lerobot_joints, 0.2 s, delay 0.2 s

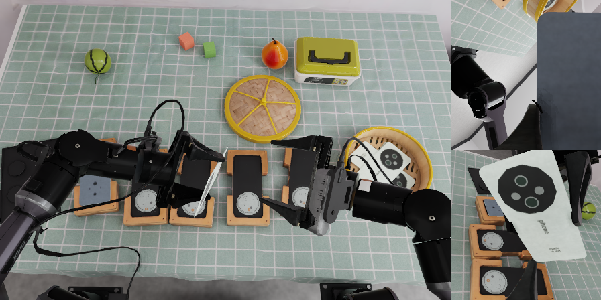R joints 9 56 -55 64 64 -97, 204 -88 340, 36 87 -34, 88 -20 43, 89. L joints -19 77 -62 -64 66 -40, 219 19 285, 1 -90 -44, 64 -33 70, 73. Camera 9 -4 872, 40 -1 -91, -1 -100 1
{"right_j1.pos": 9.2, "right_j2.pos": 56.4, "right_j3.pos": -55.1, "right_j4.pos": 64.3, "right_j5.pos": 64.4, "right_j6.pos": -96.5, "right_grip.pos": 89, "left_j1.pos": -19.3, "left_j2.pos": 76.7, "left_j3.pos": -61.7, "left_j4.pos": -63.7, "left_j5.pos": 65.7, "left_j6.pos": -39.9, "left_grip.pos": 73}

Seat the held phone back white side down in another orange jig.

{"right_j1.pos": 4.6, "right_j2.pos": 63.5, "right_j3.pos": -58.8, "right_j4.pos": 55.2, "right_j5.pos": 64.6, "right_j6.pos": -78.9, "right_grip.pos": 90, "left_j1.pos": -17.7, "left_j2.pos": 78.0, "left_j3.pos": -63.4, "left_j4.pos": -44.7, "left_j5.pos": 64.1, "left_j6.pos": -35.1, "left_grip.pos": 62}
